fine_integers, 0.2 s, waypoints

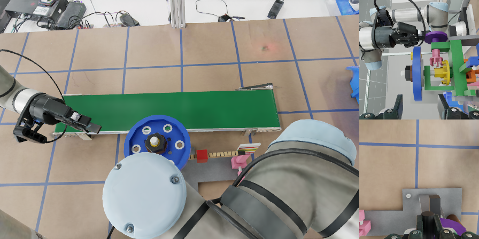R 205 20 280, 0 0 -100, -4 100 0, 17. L 403 216 289, -40 -91 10, 1 -11 -99, 48. Camera 179 -22 807, 41 3 -91, -2 -100 -5
20546,2045,28046,-678,31390,-4,1652,40347,21591,28909,-4433,-18982,21119,4846

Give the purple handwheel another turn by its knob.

20481,3630,28856,-673,31400,-16,32,40346,21583,28911,-4438,-18991,21118,4839
